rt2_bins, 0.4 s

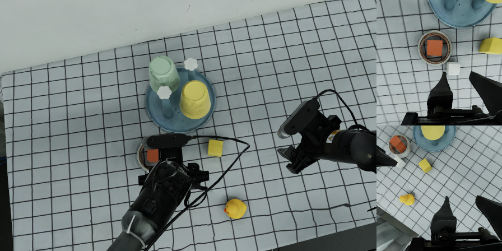R 299 -223 112, 33 20 -92, 51 -86 -1, 58. L 306 39 62, 18 -6 -98, -21 -98 2, 54. Camera 202 20 778, 28 -5 -96, -27 -96 -3

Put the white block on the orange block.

0 128 128 128 128 128 128 110 132 127 103 129 125 122 116
